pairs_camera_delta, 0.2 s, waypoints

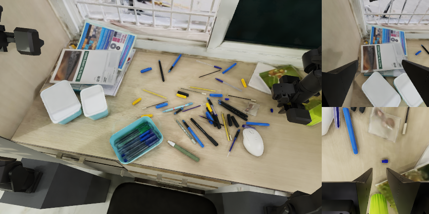R 459 6 626, -1 51 86, 20 -84 50, 26. L -393 -192 476, 8 -32 94, 99 13 -4, 86. Camera 600, 0 -48 -88

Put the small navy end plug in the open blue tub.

R: position x=-2 y=-6 z=+14 rotation rx=+0.4 ry=-0.3 rz=-1.3 grip=+1 | L: position x=+0 y=+0 z=+0
